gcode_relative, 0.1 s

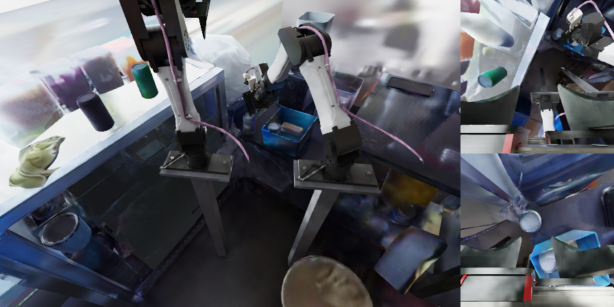R 445 56 159, 48 38 -79, 63 -78 0, 70. L 271 251 578, 45 0 -89, -1 -100 -1, 87. Camera -423 -3 818, 65 16 -74, 16 -98 -7

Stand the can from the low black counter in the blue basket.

T1 G91 G1 X1.0 Y2.0 Z-0.6 A0.2 B-0.2 C0.9 S70.2
